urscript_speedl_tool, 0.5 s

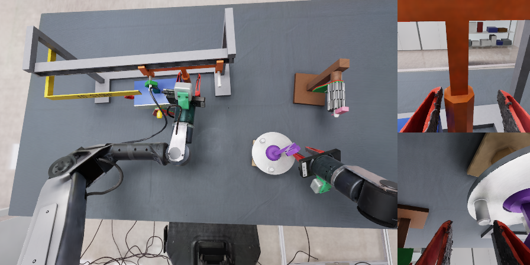R 269 576 28, -19 88 44, -95 -6 -29, 35. L -64 522 244, 11 6 99, 99 3 -12, 50. Camera 717, -7 99 15, 100 7 0

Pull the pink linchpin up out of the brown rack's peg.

speedl(in_tool([-0.012, -0.015, -0.003, 0.05, -0.05, 0.03]), a=5) # right
rq_move(162) # right
speedl(in_tool([0.000, 0.000, 0.000, 0.00, 0.00, 0.00]), a=5) # left
rq_move(124) # left
